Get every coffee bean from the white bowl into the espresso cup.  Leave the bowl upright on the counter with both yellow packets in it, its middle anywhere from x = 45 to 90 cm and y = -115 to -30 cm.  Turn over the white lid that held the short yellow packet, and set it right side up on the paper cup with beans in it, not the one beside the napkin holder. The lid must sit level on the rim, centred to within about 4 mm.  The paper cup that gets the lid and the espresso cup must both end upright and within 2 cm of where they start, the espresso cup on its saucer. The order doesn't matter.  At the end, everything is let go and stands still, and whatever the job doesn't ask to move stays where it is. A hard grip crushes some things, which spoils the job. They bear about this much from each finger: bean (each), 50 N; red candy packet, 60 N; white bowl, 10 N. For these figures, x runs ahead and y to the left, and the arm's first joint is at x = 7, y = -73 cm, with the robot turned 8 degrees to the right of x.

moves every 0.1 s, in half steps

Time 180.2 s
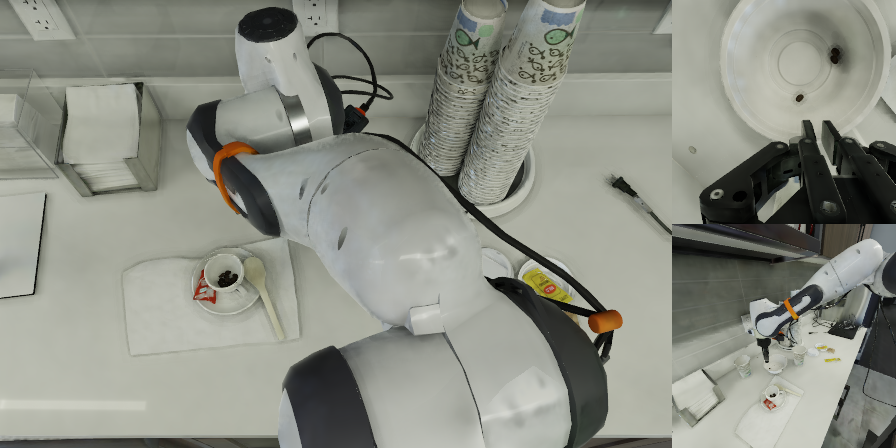C563 R478704372501600501441502419016e516597266

R535536490500500500506
R536560489
R532572488
R522574493
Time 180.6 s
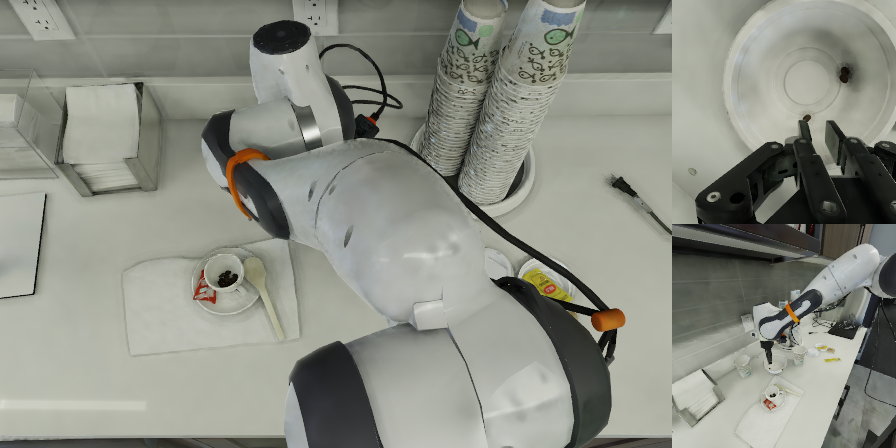C563 R483711371502600500441501419021e517598267

R511554496
R503542500
R497534503
R496524505
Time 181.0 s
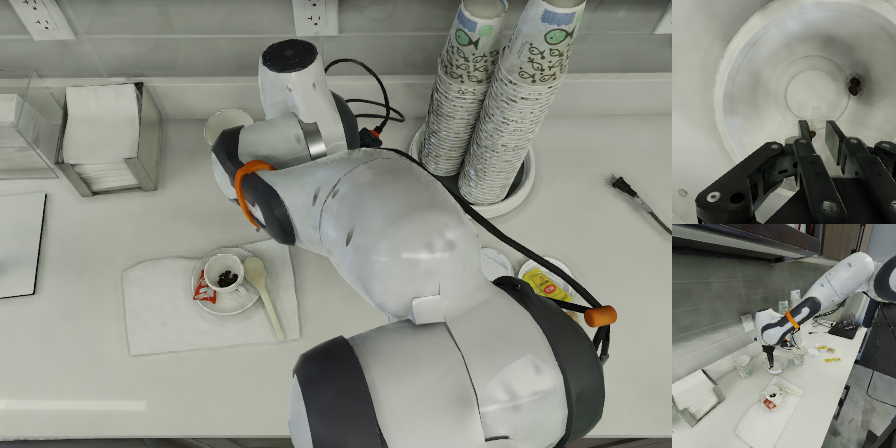C563 R484717370502600499441501419021e517601268

R495524506
R494524508
R492520509
R491520511
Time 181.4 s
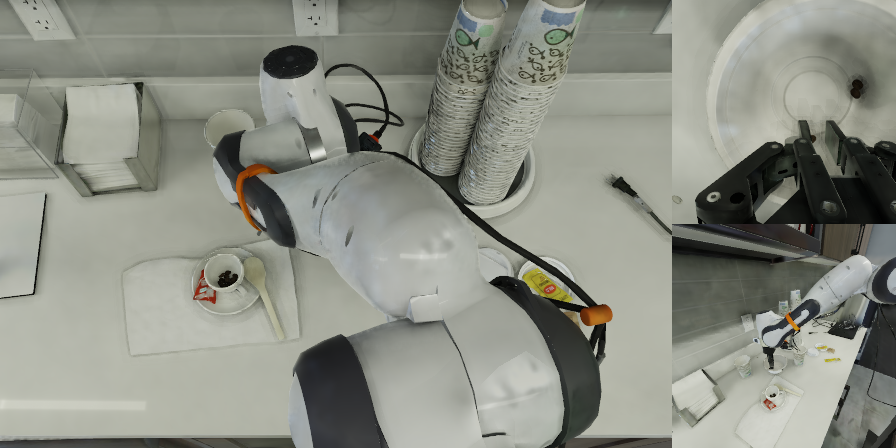C563 R484719370502600499441500419021e517602268

R488520514
R488518514
R489520517
R487522518
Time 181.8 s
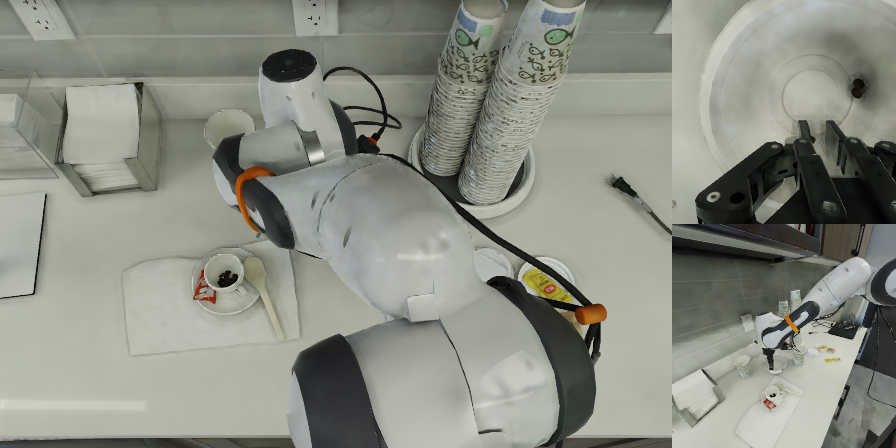C563 R483721370502600499441500419021e517603269

R490518518
R491514516
R493510515
R493508515
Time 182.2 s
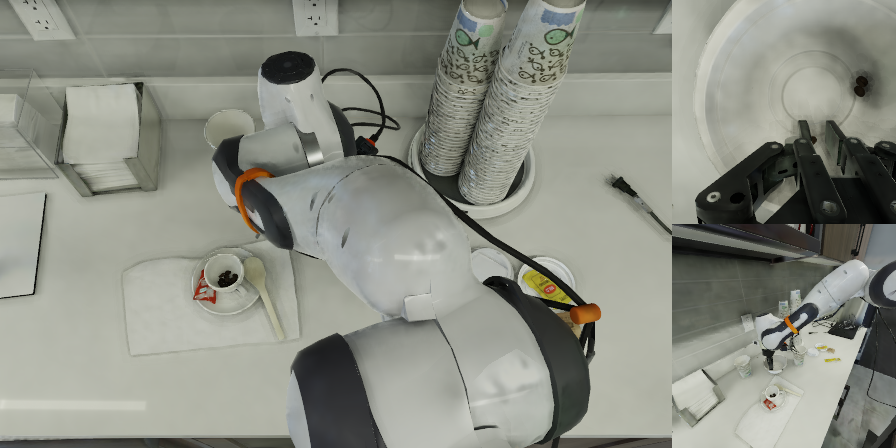C563 R483722370501600499441500419021e516605269

R494508513
R494508513
R497508510
R498506509
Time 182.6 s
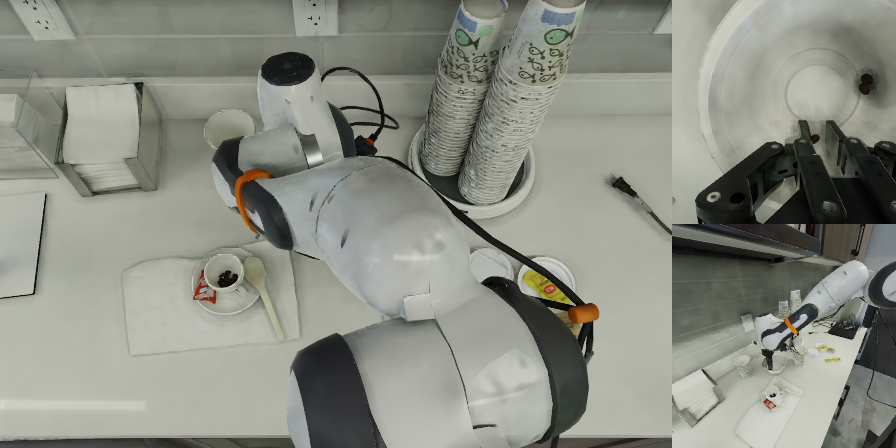C563 R482722372501600501441501419021e516605269

R499506504
R500506503
R500506500
R500504500
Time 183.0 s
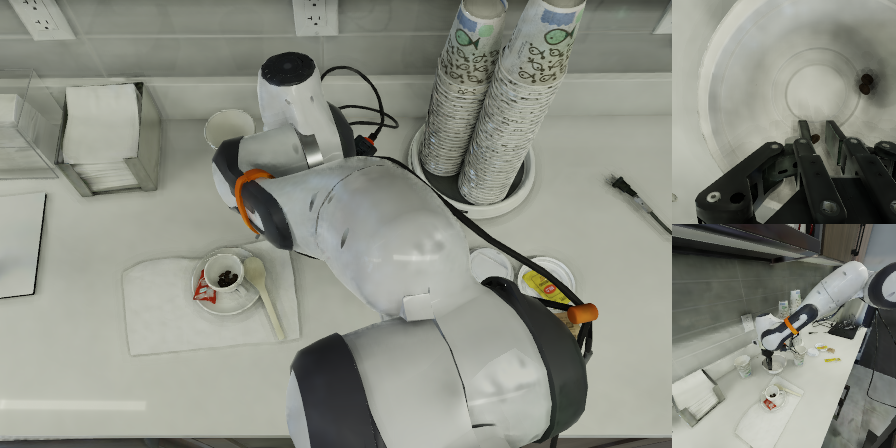C563 R482722372501600501441502419021e516605269

R501504498
R501504498
R501504498500500500479
R501504498500500500479
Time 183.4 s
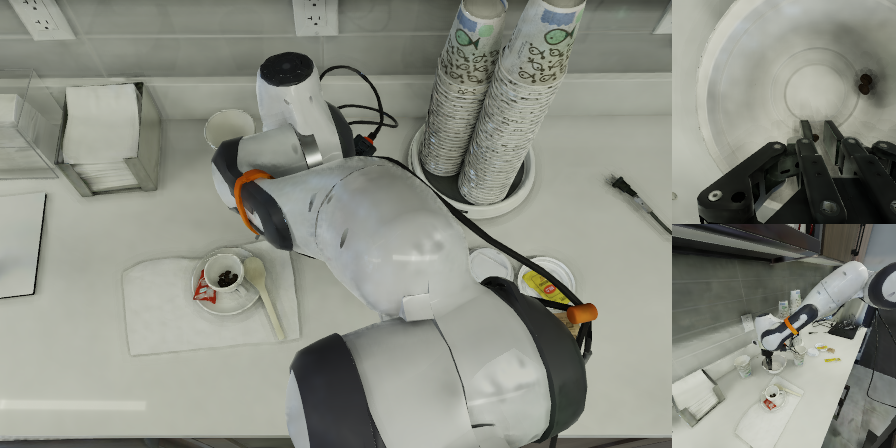C563 R482722373501600502442502419013e516605269

R501506498499502502482
R503506497499502502491
R503504497499502502493
R503504497499502502493
R503504497499502502493
R503504497
R503504497
R503504497
R503504497
R503504497
R503504497
R503504497
R503504497
R503504497
R503504497
R503504497
R503504497
R501476496
R498446493
R491404482497506500493
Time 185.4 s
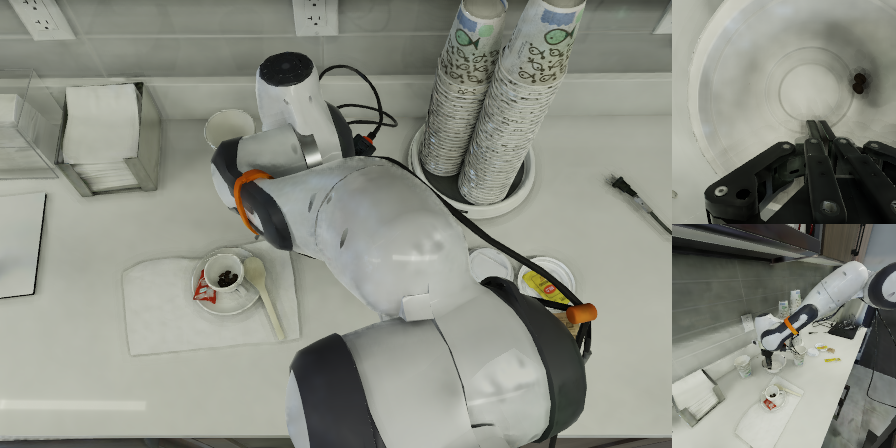C563 R481722373501600502441502419007e516604269

R483362470497508500493
R467366443497518500493
R456386413494528498493
R454418393491532498493
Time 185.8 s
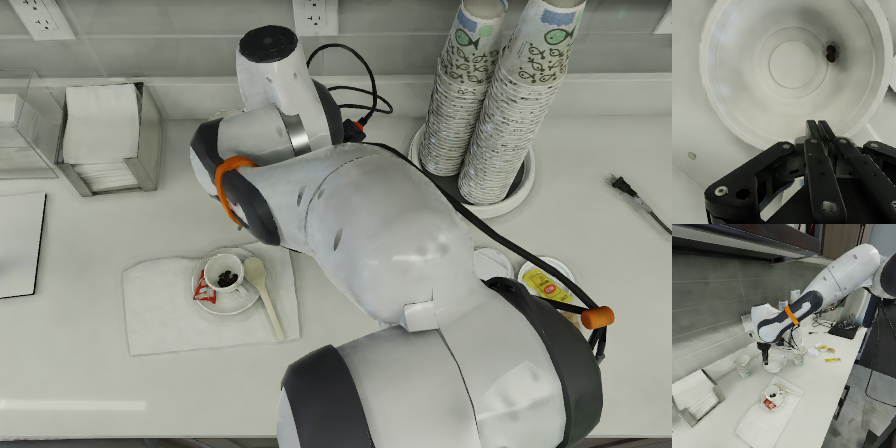C563 R475708372500600505435504424007e515597265

R452448380490536499493
R455462377492538501493
R463468390494536500493
R463466392497538500493
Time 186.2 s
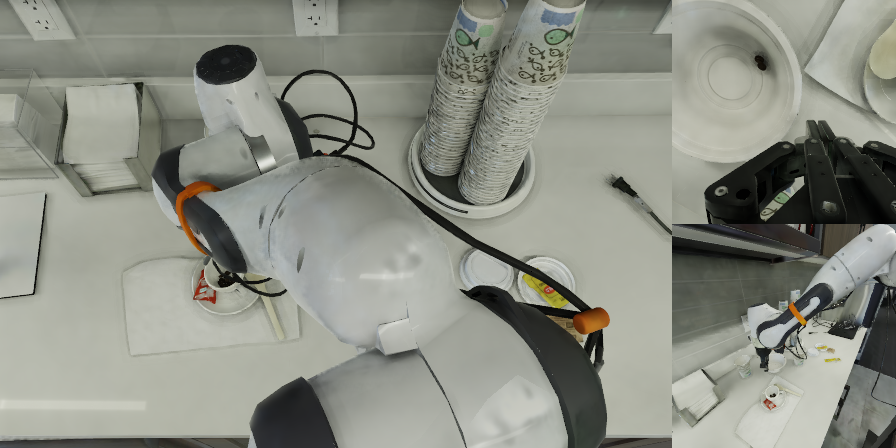C563 R466706360501600502423502436007e512590260

R464464394497540500493
R468464399497538500493
R466462398497540500493
R465462396497542500493
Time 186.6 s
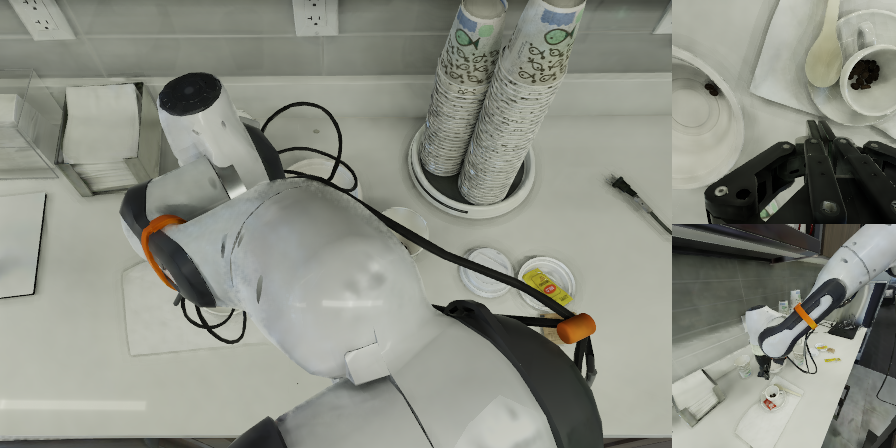C563 R457706349502600502413502451007e508585255

R468464402499540502493
R473474409499536502493
R481484418499532502493
R490490428499528502493
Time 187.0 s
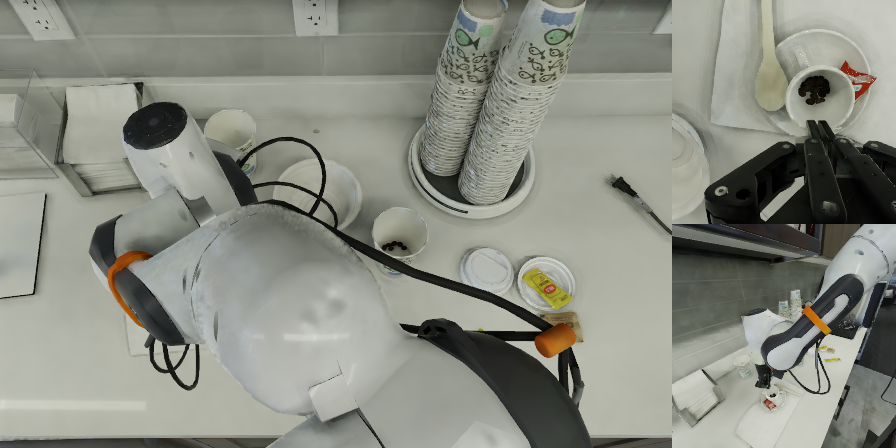C563 R450706339502600502406502465007e505581251

R501486443499522502493
R511490459499514502493
R517492470497510500493
R519494477497508500493
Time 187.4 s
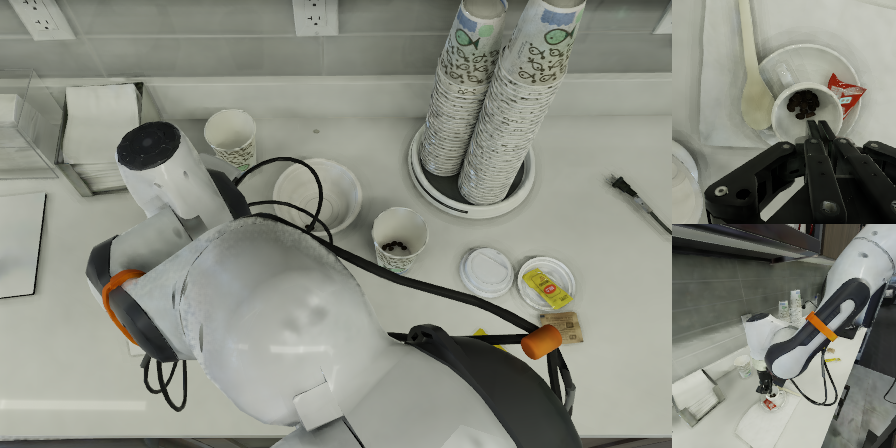C563 R449709336502600502405503470007e504581250

R518494481497506503493
R514496483
R511500483
R510504485
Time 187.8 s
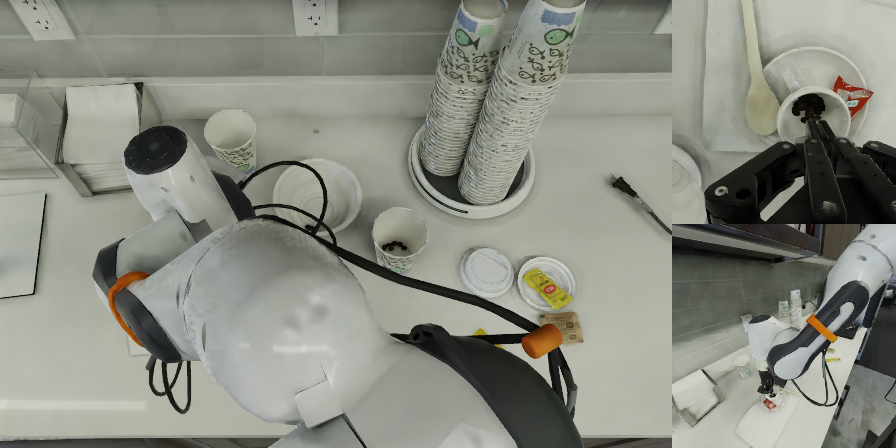C563 R450710336502600502404503471007e504581250

R510504485
R509498487
R509492487
R509486487
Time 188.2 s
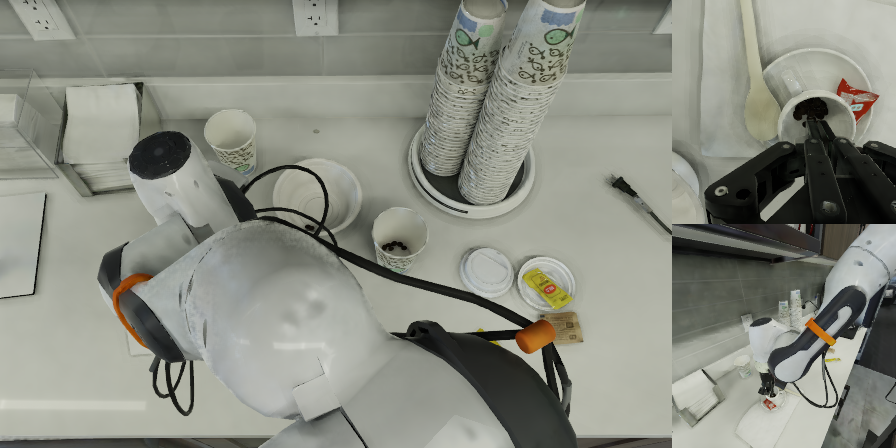C563 R451713336502600502404502471007e504582251

R509484487
R509484487
R509484487
R508484488
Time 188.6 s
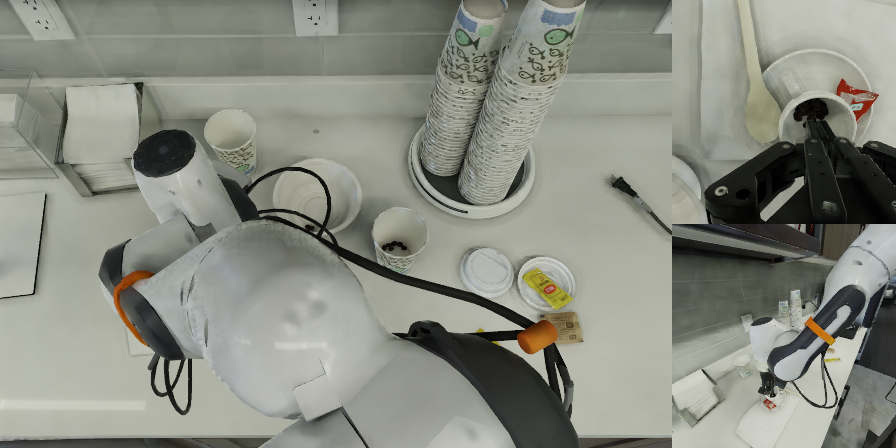C563 R451712336501600501404501474007e504581251

R506484487
R503488490
R502492491
R501498496
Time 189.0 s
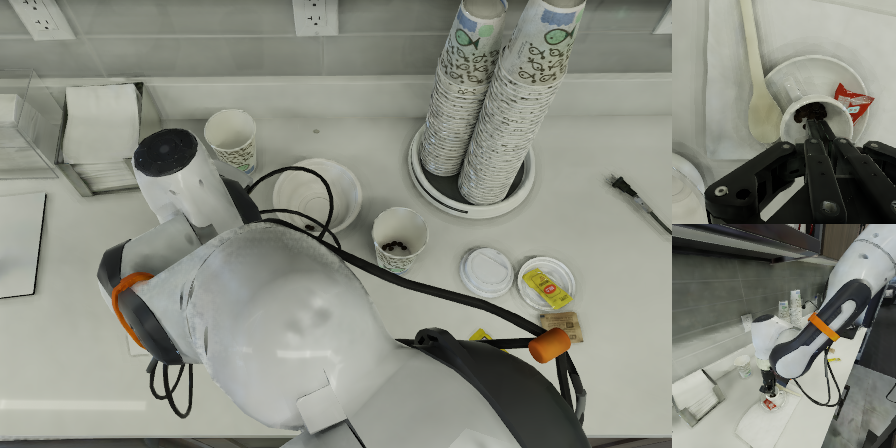C563 R452710334501600501404501473007e505580249

hold
R500504500
R500504503
R499504504
R497502503
R497502503
R497502503
R497502503
R497502503
R497502503
R497502503
R497502503
R497502503
R497502503
R497502503498500499514
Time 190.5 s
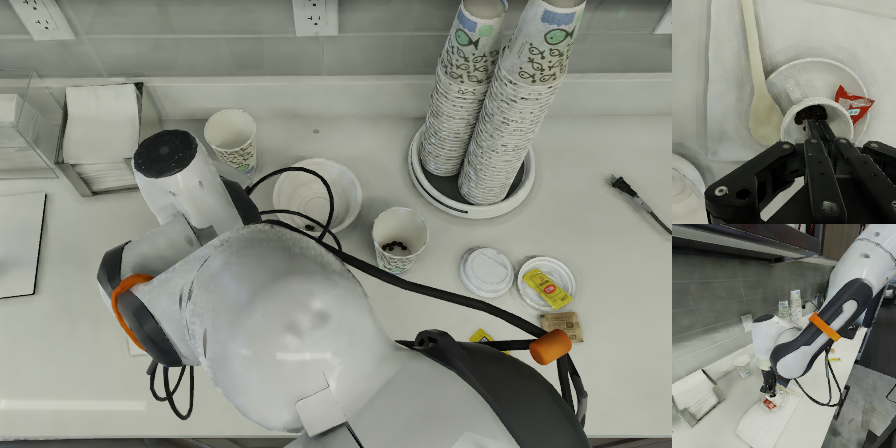C563 R452710334501600501404501473007e504579249

R497502503498500499508
R499502502498500499508
hold
R501476498
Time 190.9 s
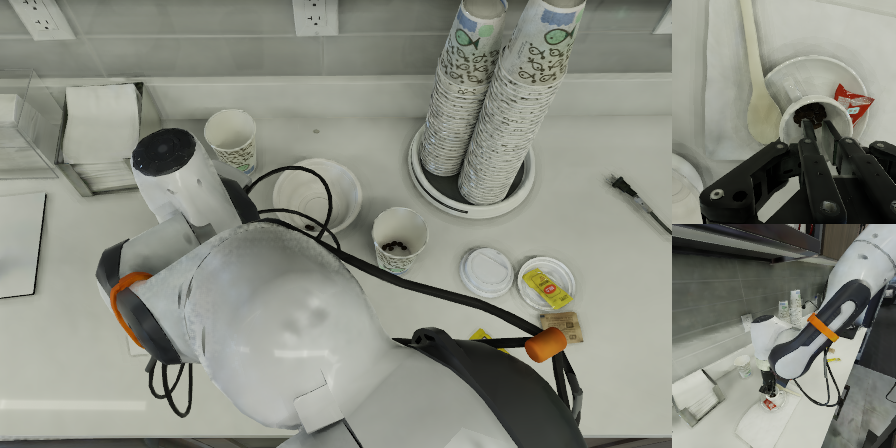C563 R451710334501600500404501473015e504580249

R501450498
R521442518501510498500
R543438536500518500500
R550450537500522500500
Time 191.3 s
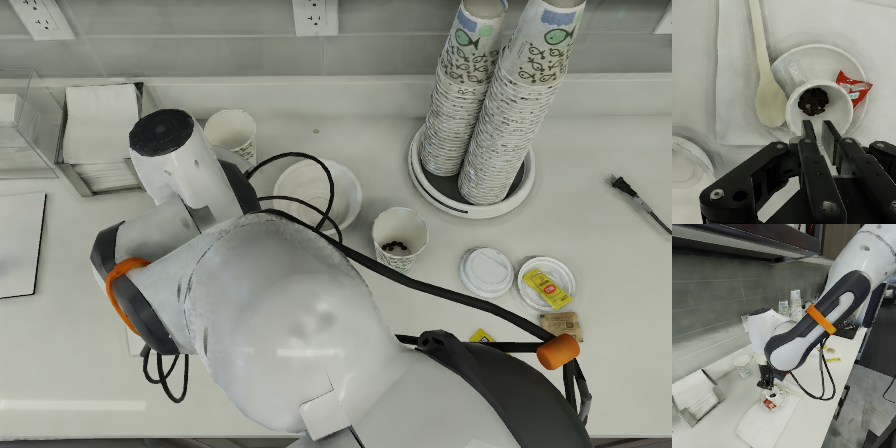C563 R453705338501600500403502475015e505579249

R563468546500528500500
R567484551500532500500
R568494555500534500500
R570500562500536500500
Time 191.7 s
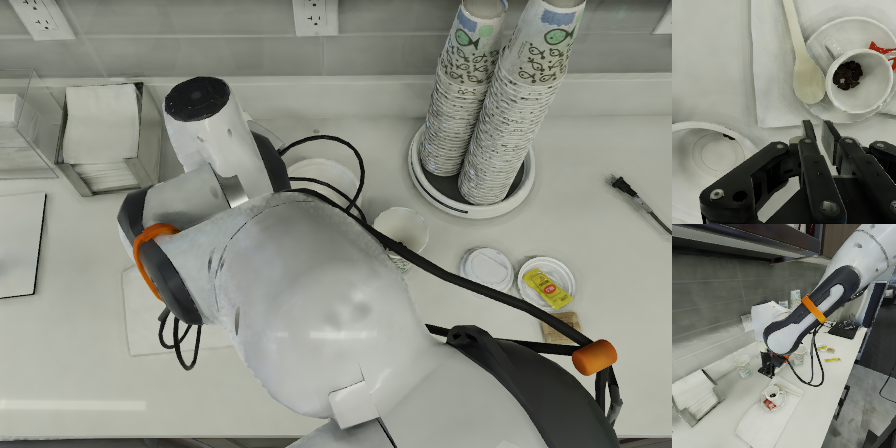C563 R463702346502600500401502488015e508579250

R568506568500538500500
R567508570500538500500
R565510571500538500500
R566510574500538500500
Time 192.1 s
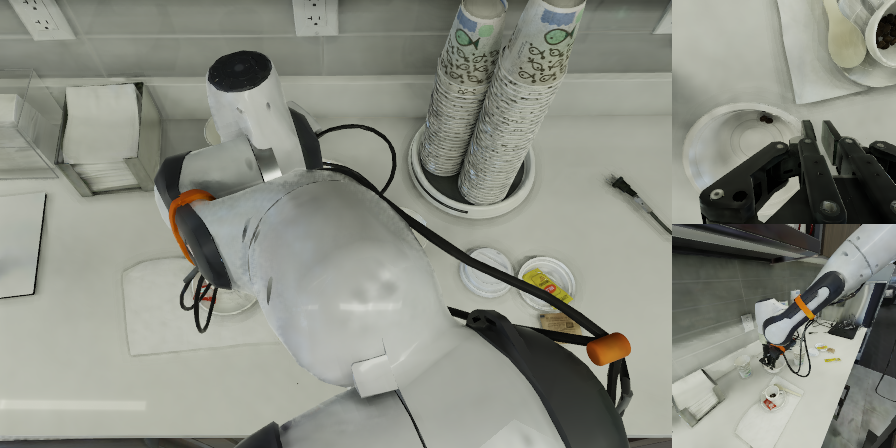C563 R474702356502600500400502504015e510583254

R566510574499538502500
R563508574499538502500
R559508569500536500500
R552508562500532500500
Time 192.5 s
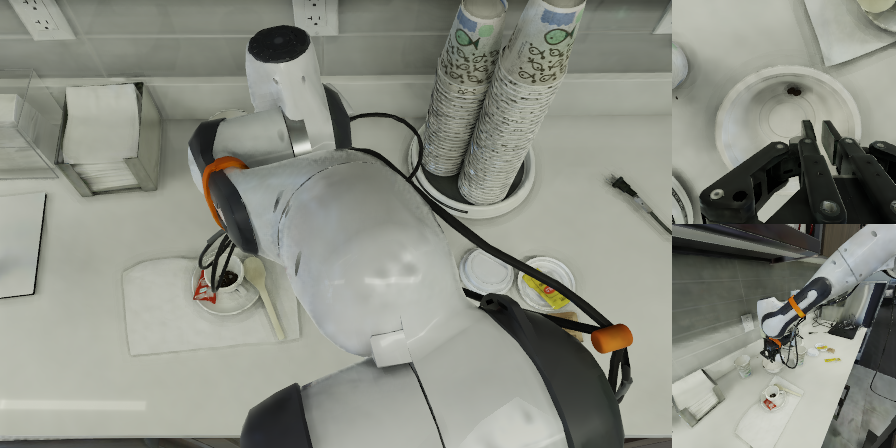C563 R483703366502600500402502520015e511588259

R542508552500528500500
R529506540500524500500
R526506535500520500500
R522504529500518500500
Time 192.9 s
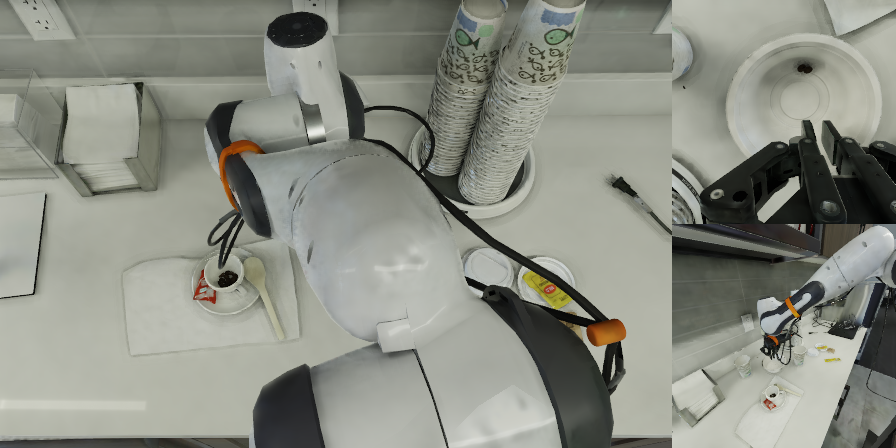C563 R488704371502600500404502528015e512592262

R522504524500516500500
R523504522499516502500
R523504519499516502500
R523502519500514500500
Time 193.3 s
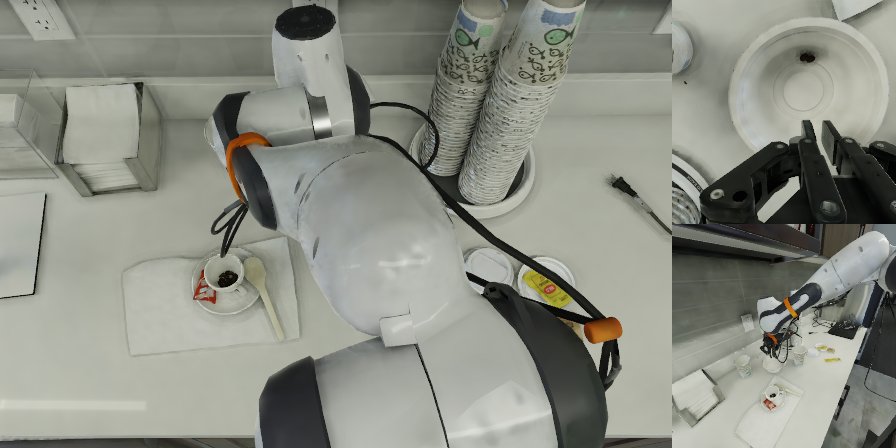C563 R490704374502600500405502532015e513594263

R523502519500514500500
R518502516500512500500
R514502512500512500500
R512502508500510500500
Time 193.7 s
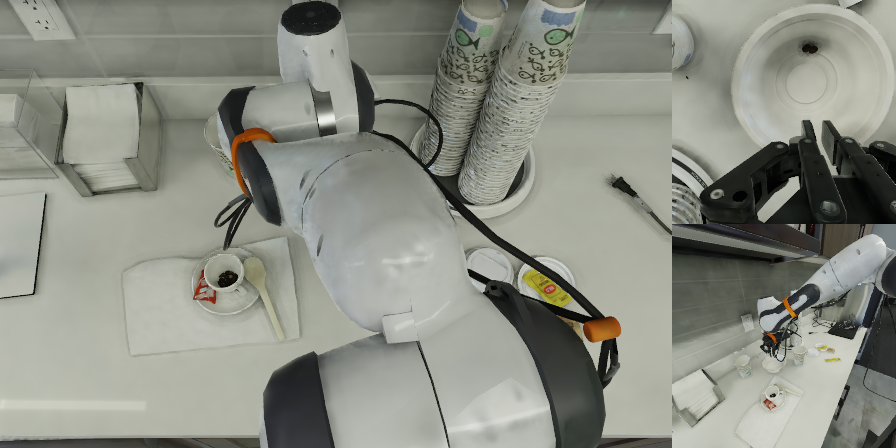C563 R491704376502600500406502534015e513596264

R510502506500510500500
R510502503500508500500
R510502503500508500500
R509502502500506500500
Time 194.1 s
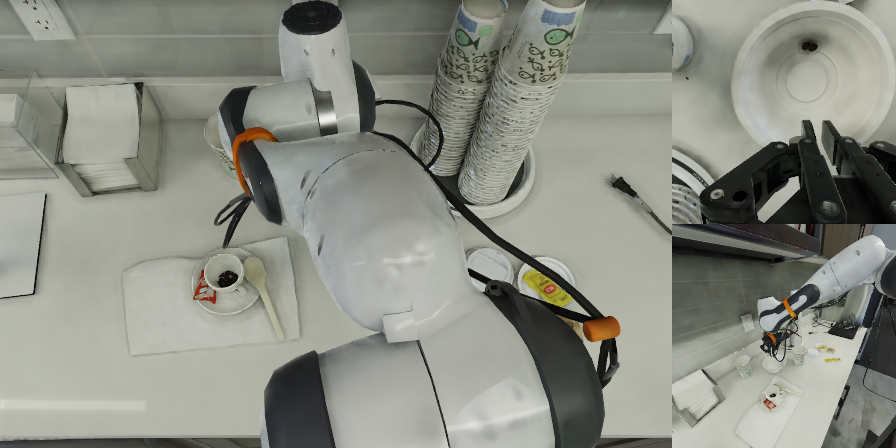C563 R492704376502600500407502536015e513596265

R506502502
hold
hold
hold
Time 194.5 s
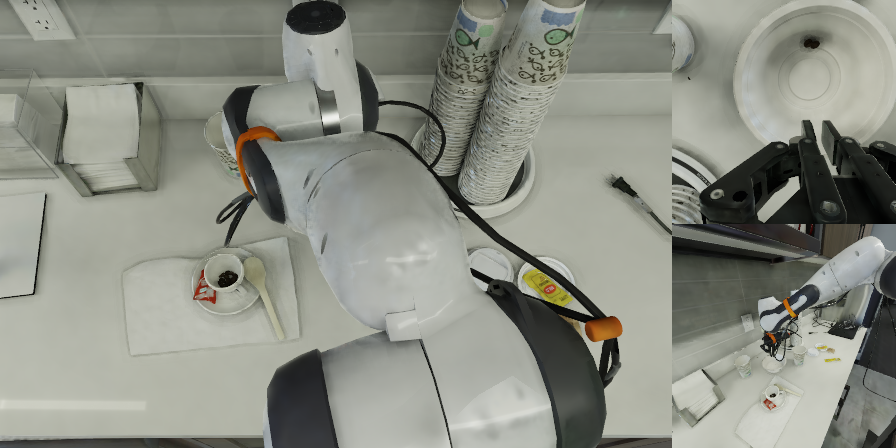C563 R493704376502600500407502538015e513596265

hold
R488512474500500500509
R476526451499500502509
R469546432500500500506
R464554425
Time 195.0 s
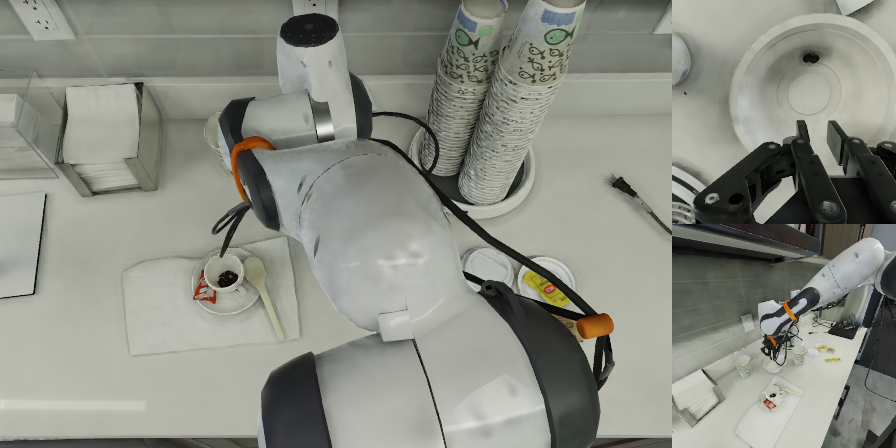C563 R490709372502600498408503538024e512596264

R468550426
R480526441
R491520455
R500514469
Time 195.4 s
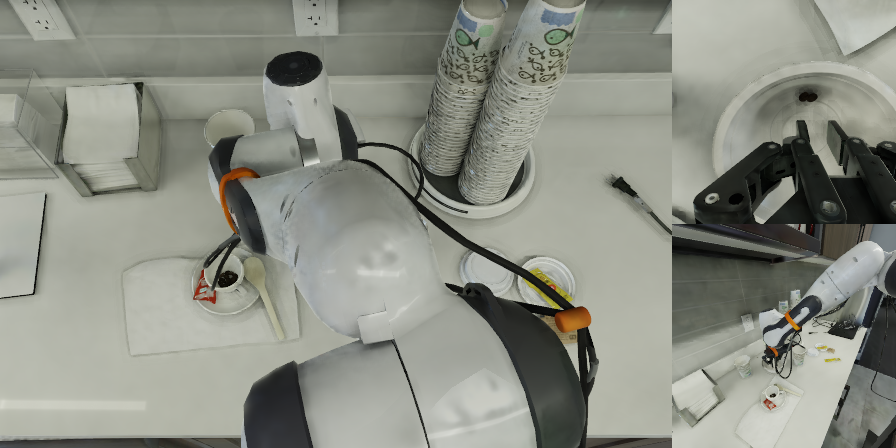C563 R486717366503600497408503538024e510596264

R502512476
R501514477
R498514477
R497510482
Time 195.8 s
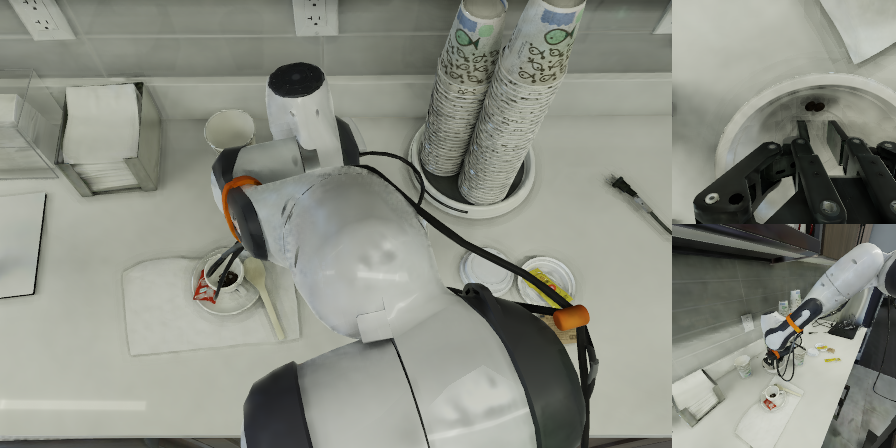C563 R487720364503600497408504538024e510596264

R494510482
R493510484
R492508485
R490512484
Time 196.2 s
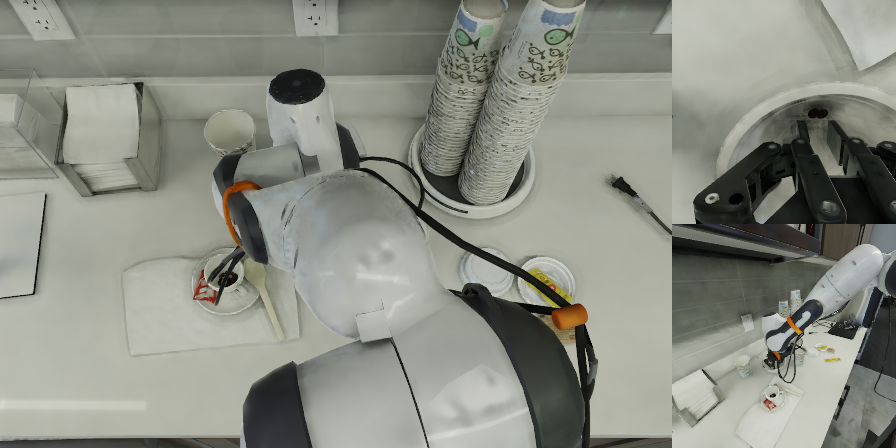C563 R487721363503600497408504538024e510596263

R490514484
R492512485
R493508486
R493506489
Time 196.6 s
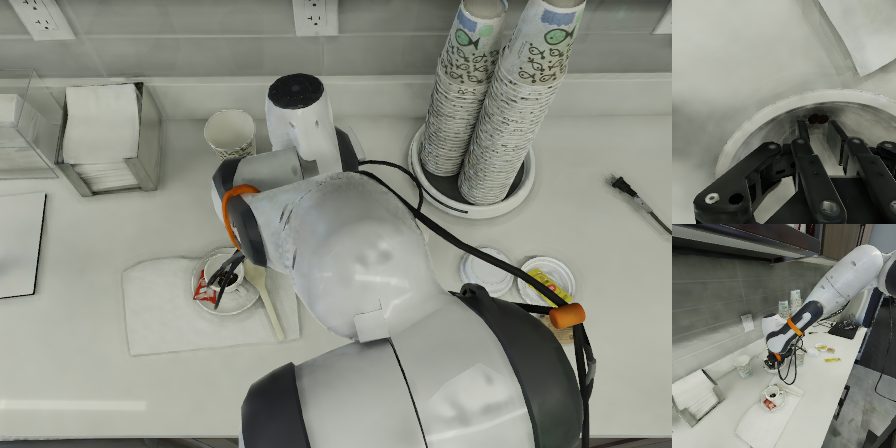C563 R487722363503600497408504538024e510596263

R493506489
R493506489
R493506489
R496506486
R496506486
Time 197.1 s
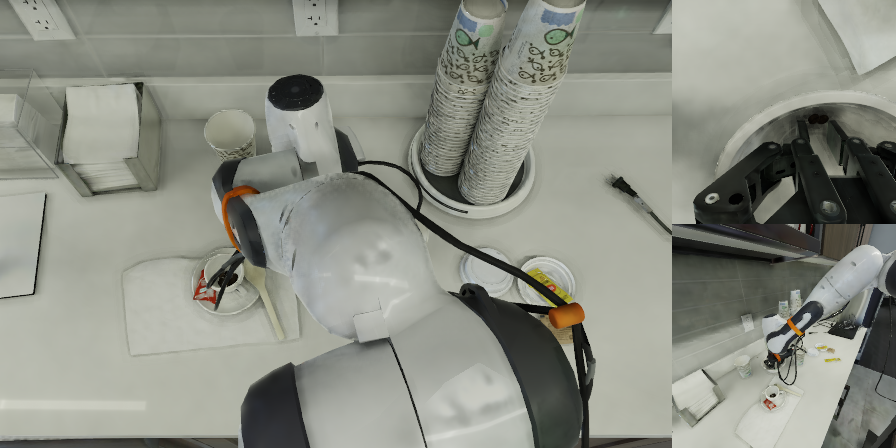C563 R486722363502600499408503538024e510596263

R497506485
R497506485502498501476
R497506485502498501476
R499506483502498501479
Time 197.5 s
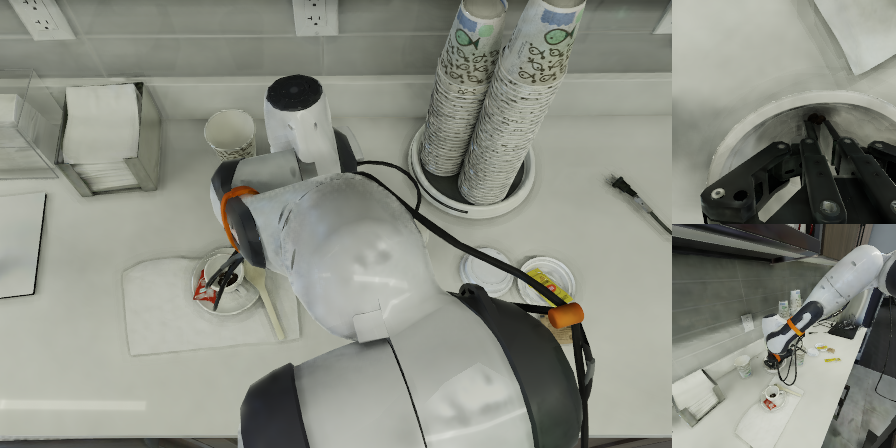C563 R486722363502600499408502538013e510596263

R501506483502500501487
R501506483502500501488
R501506483500500500488
R501506483500500500493
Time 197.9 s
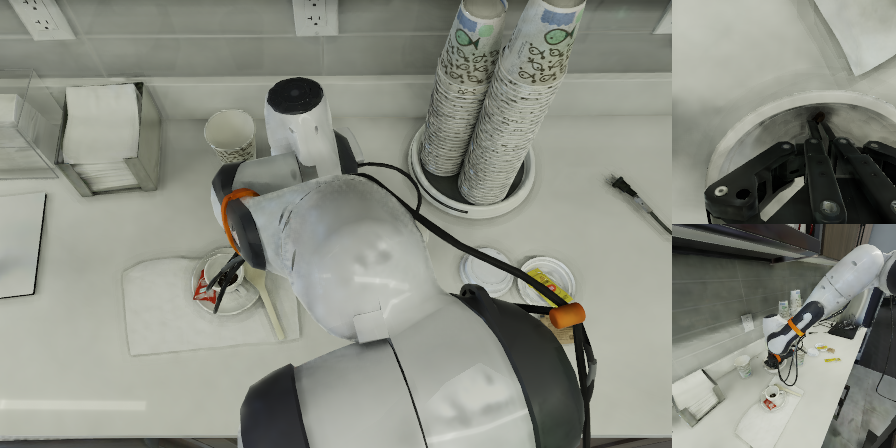C563 R486722363502600500408502538007e510595263

R501506483499500502493
R501506483497498500493
R501506483
R500506484
R500506484
R500506484
R500506484
R500506484
R500506484
R500506484
R500506484
R500506484
R500506484
R500506484
R499474483
R496444480
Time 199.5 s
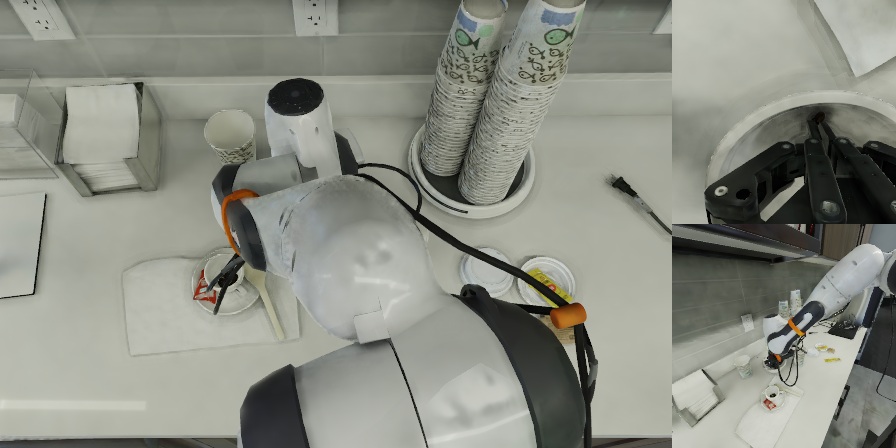C563 R486722363502600500408501538007e510594262

R483400470497494500493
R471360463497490500493
R452372446497478500493
R441400431498470499493
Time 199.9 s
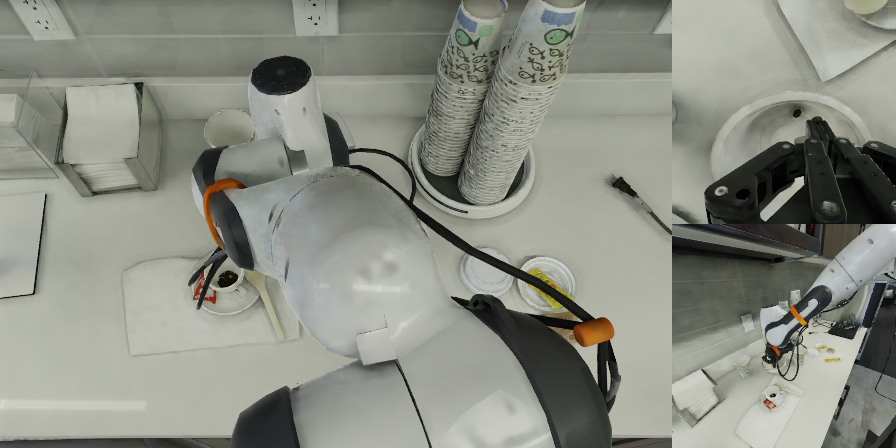C563 R480708360500600501406500534007e510587258

R438436421497462497493
R438466418497458495493
R440478423497456495493
R443480431500456494493
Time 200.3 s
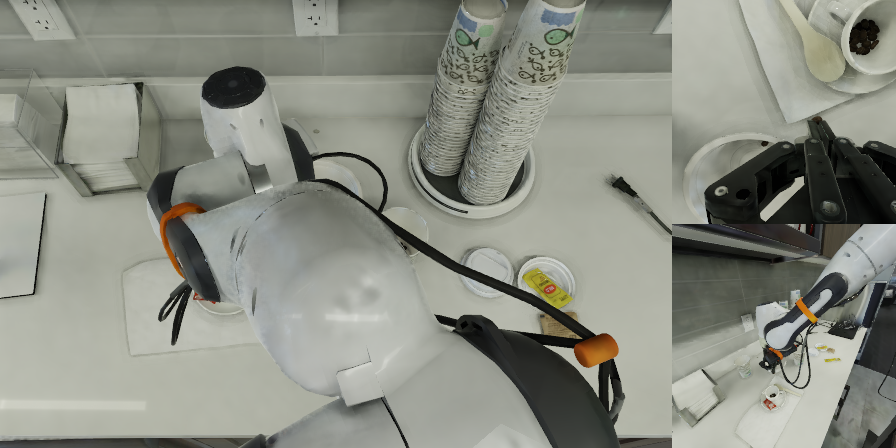C563 R468705349500600499402501518007e508581252

R442478435501456496493
R441476439503456497493
R443474444504456498493
R446482449506458500493
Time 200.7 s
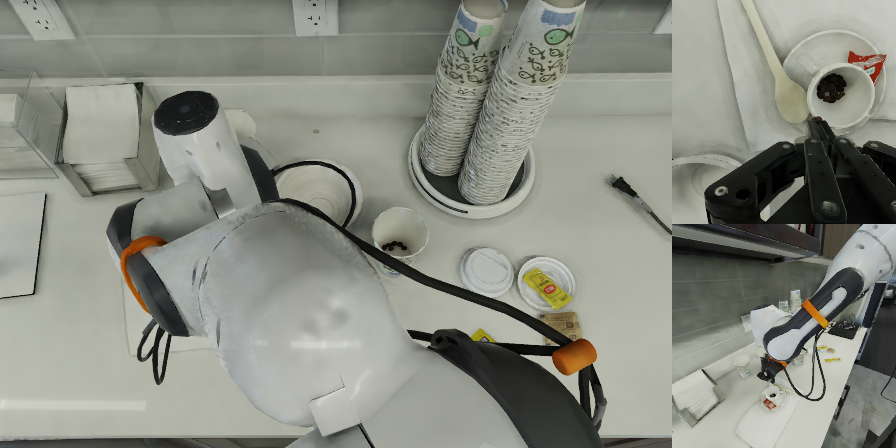C563 R457704340501600498400501499007e505579249

R454490455506462500493
R462496465506466500493
R477494478504472498493
R492502494504480498493
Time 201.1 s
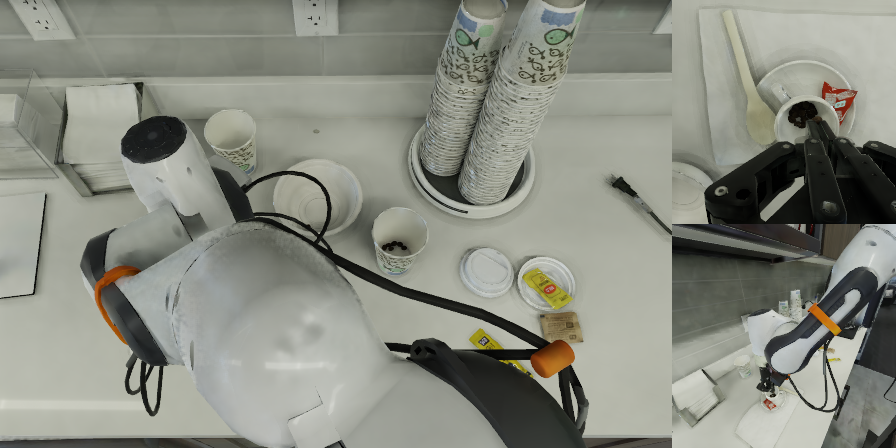C563 R450706333501600498401501486007e504578247

R503506505506486500493
R510510513506490500493
R510512516506492500493
R510514519506492500493
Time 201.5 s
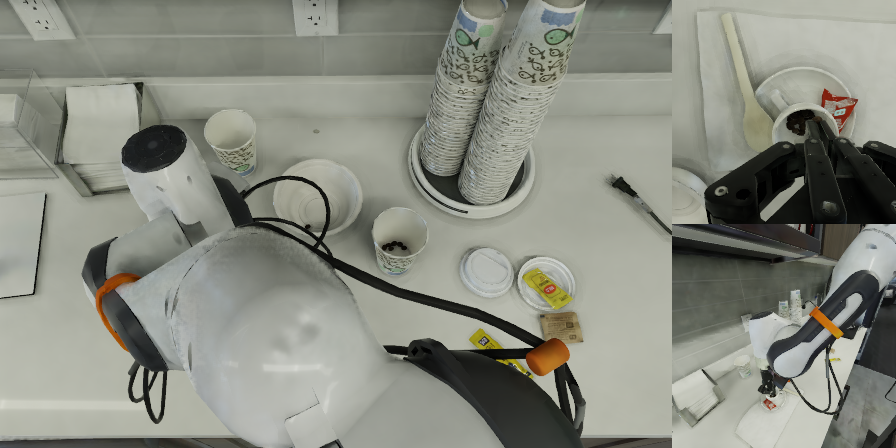C563 R450708332501600498401501484007e504578247

R510514522506492500493
R510516522506492500493
R510516522504492498493
R509510521504492498493
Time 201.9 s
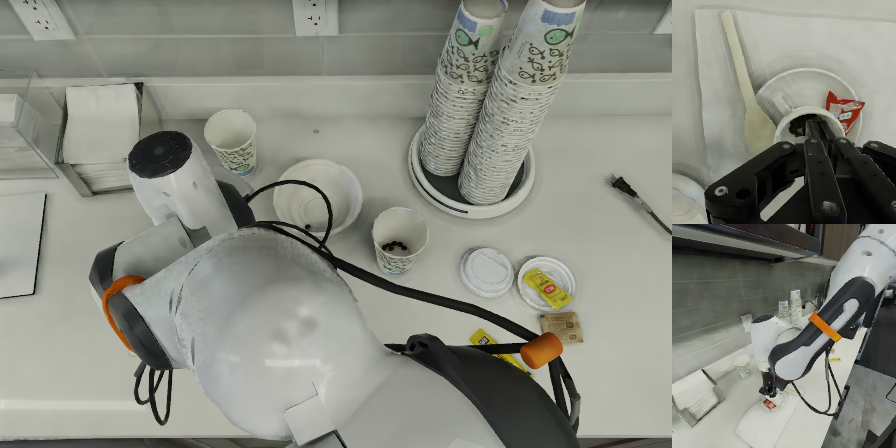C563 R451710332501600498401501484007e503579248

R507504522506492500493
R506498524506492500493
R506496524506494500493
R505496522506494500493
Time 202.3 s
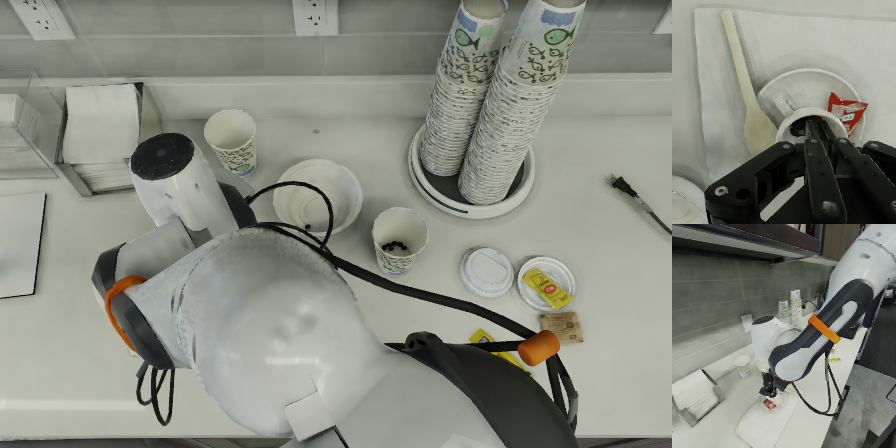C563 R451711332501600498401501484007e503579249

R505496522506494500493
R504496520504494498493
R504496514
R499498510
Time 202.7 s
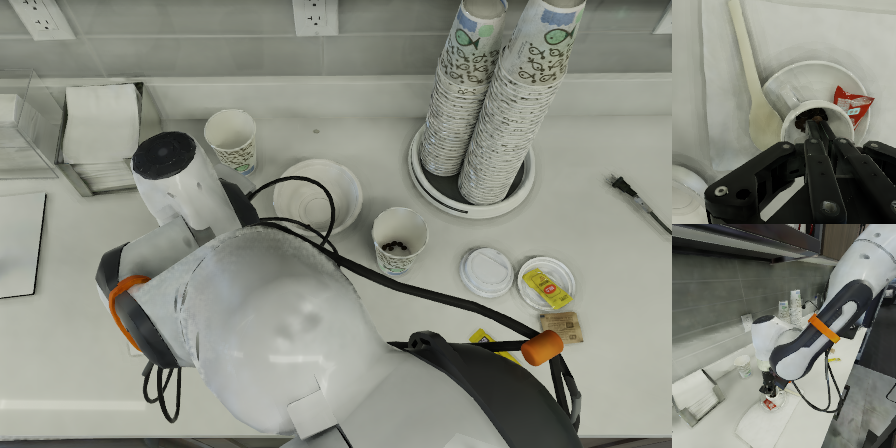C563 R452711334502600500402502482007e504579249

R496498507
R496500505
hold
hold
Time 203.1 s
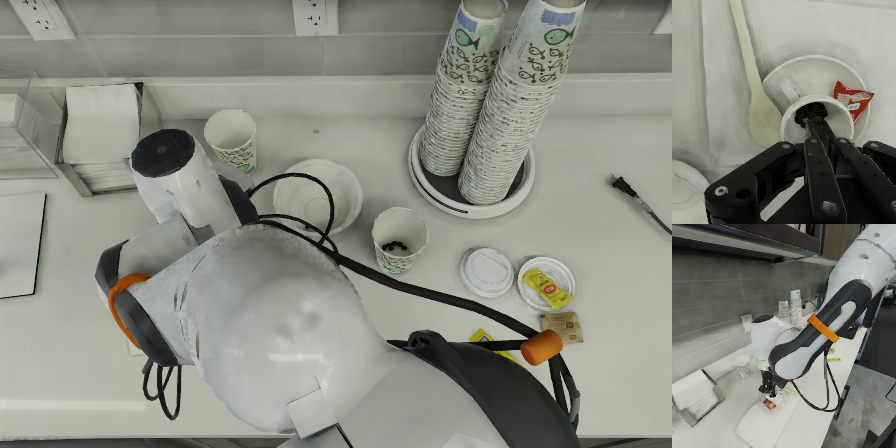C563 R452710335501600501402502481007e503580249

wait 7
R503498497
R503498497
R504498498
R503498497
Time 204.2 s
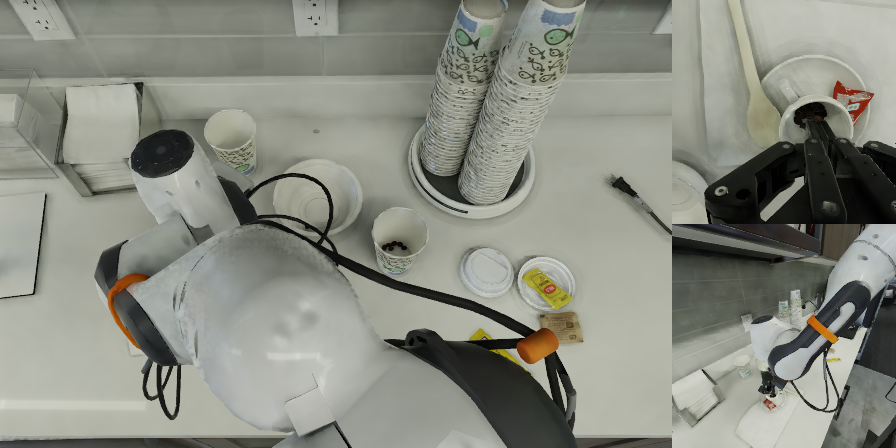C563 R451711335502600501402502481007e503580249

hold
hold
hold
R500496500500500500514
R500496500500500500508
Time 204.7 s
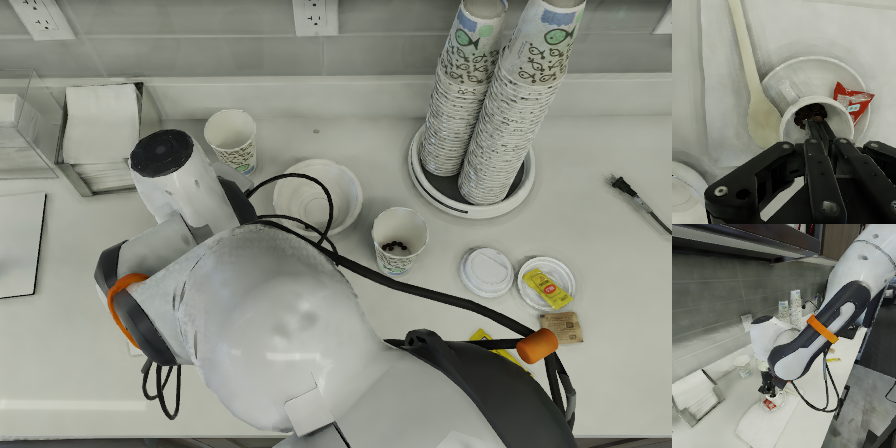C563 R451711335502600500402502481011e503580249

R500496500500500500508
hold
R501474498
R501448498
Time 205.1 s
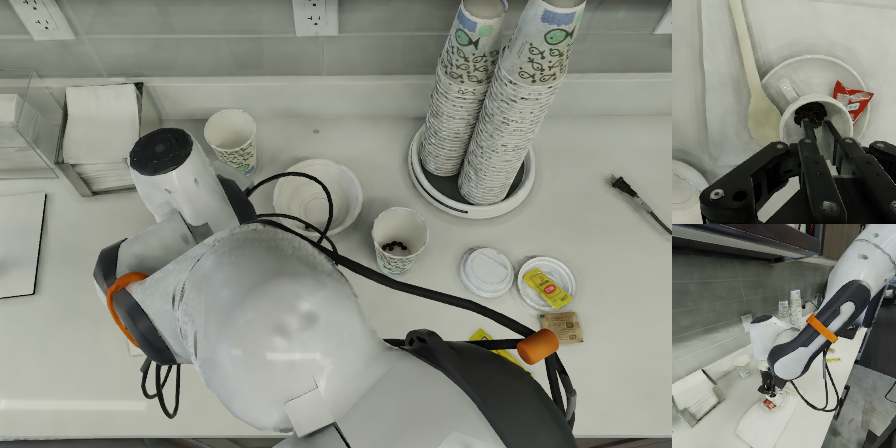C563 R451710335502600500402502481015e503580249

R505426512500490500500
R509414526500478500500
R513420543500466503500
R519434555500456503500
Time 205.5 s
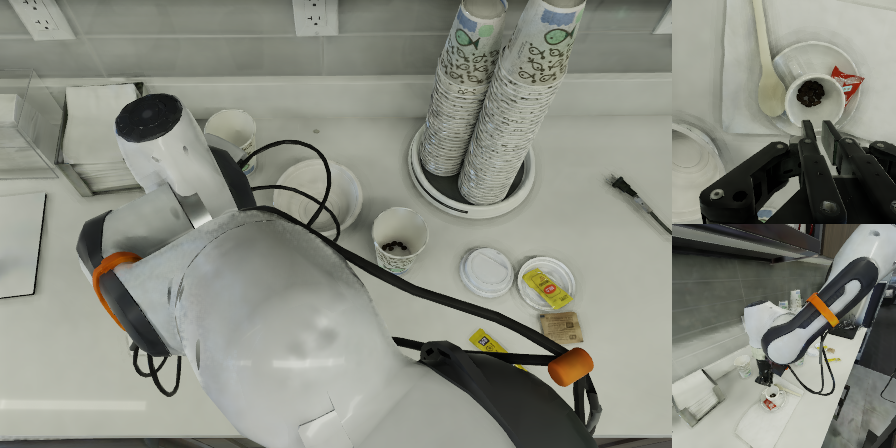C563 R452698339503600501404503471015e505577247

R521450562499452502500
R517460564497450503500
R511464567497448503500
R507468572497448503500
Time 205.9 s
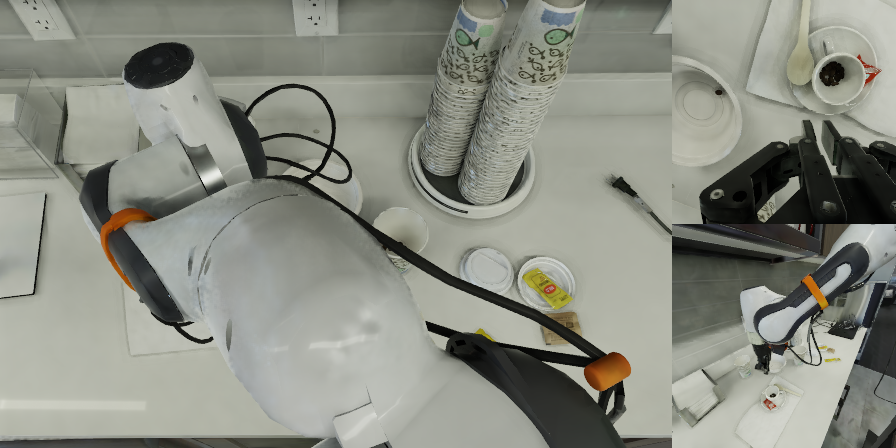C563 R457689347503600501414503449015e508577248

R506476570497450503500
R503480568499454504500
R497494550499468504500
R493504533499482504500
